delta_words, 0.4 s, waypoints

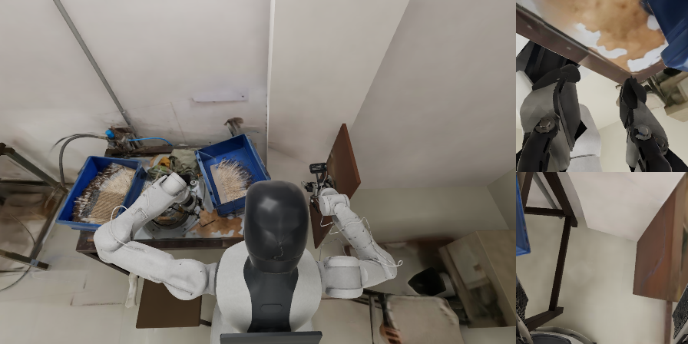R 273 1105 629, -12 60 79, 99 0 15, 120. L -278 1229 524, 30 95 -5, 64 -16 76, 28. Camera 1395, 1 85 52, 100 -1 0

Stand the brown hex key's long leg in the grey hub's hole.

L left 13 down 23 near 4 tipnear 4 ccw 23 tipleft 10 close 1
